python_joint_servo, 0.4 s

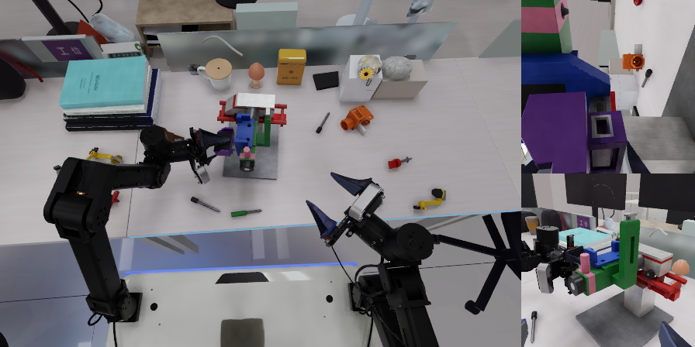R joints 5 22 16 8 -42 3, 220 -178 246, 71 71 1, 71 -71 -3, 86. L joints -11 122 58 61 68 93, 407 46 126, 15 -99 -3, -2 3 -100, 41. Camera 32 -29 793, 39 -3 -92, -4 -100 1
right.servo_j([0.088, 0.381, 0.279, 0.141, -0.736, 0.054])
right.gripper.move(0.086)
left.servo_j([-0.195, 2.137, 1.008, 1.067, 1.189, 1.621])
left.gripper.move(0.041)

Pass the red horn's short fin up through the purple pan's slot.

right.gripper.move(0.087)
left.servo_j([-0.132, 2.110, 0.963, 1.068, 1.252, 1.635])
left.gripper.move(0.042)
